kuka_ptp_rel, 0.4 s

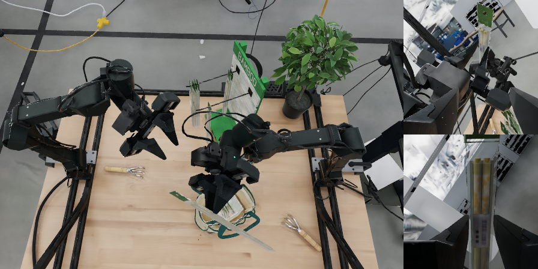R joints 5 104 91 39 -68 81, -196 -23 447, -95 26 17, 1 57 -82, 21. L joints 13 79 87 -17 60 48, -65 81 454, -74 -67 -7, -48 59 -65, 44. Camera -292 1 1032, 42 1 -91, 3 -100 0

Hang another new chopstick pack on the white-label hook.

R: PTP_REL {A1 -0.01, A2 13.03, A3 12.98, A4 18.58, A5 -4.27, A6 22.85}
R: GRIP(9.2)
L: PTP_REL {A1 -8.19, A2 8.93, A3 11.72, A4 3.12, A5 13.14, A6 9.95}
L: GRIP(45.6)
